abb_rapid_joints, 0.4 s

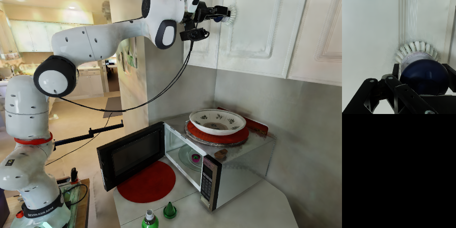R joints -6 13 7 -68 22 171 -24, 795 -11 911, 100 10 0, -10 100 0, 58. Camera 287 -660 777, 36 86 -37, 92 -39 0
MoveAbsJ [-6.0,13.4,7.4,-67.6,22.1,171.2,-24.1], vmax, fine, tool0;
g_MoveTo 58.5;

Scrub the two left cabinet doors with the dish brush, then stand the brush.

MoveAbsJ [-4.4,9.8,5.5,-73.3,19.6,173.2,-20.6], vmax, fine, tool0;
g_MoveTo 19.3;
